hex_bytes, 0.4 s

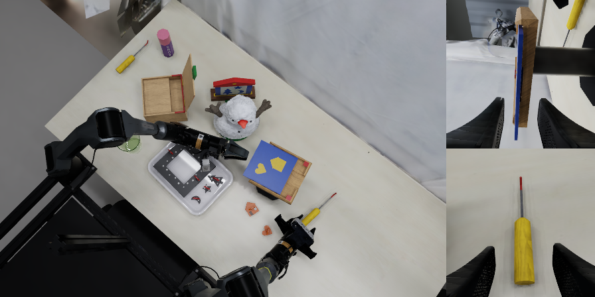R 270 1210 44, 61 58 54, 66 1 -75, 50. L 65 1123 256, 95 0 -32, 0 100 0, 30. Camera 1273, 0 97 24, 100 0 0

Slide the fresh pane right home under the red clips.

80080080080080080080580385C80A800800800B3A
